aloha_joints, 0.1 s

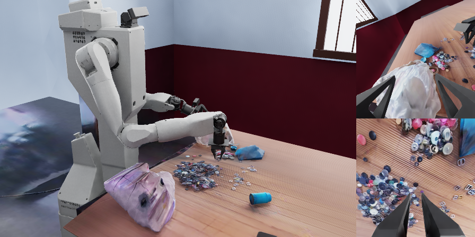R joints -29 -12 37 78 60 -22 94, 589 -23 60, -3 11 -99, 98 18 -1, 25. L joints -31 15 -2 -127 -6 26 -1, 447 244 160, 94 -1 -35, -13 -94 -31, 89. Camera 966 -1655 880, -32 88 -34, 94 34 0
[-0.540, 0.268, -0.032, -2.211, -0.106, 0.459, -0.024, 0.99, -0.505, -0.205, 0.642, 1.370, 1.053, -0.390, 1.644, 0.28]

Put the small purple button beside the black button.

[-0.540, 0.268, -0.032, -2.211, -0.106, 0.459, -0.024, 0.99, -0.572, -0.220, 0.672, 1.277, 1.050, -0.292, 1.624, 0.28]
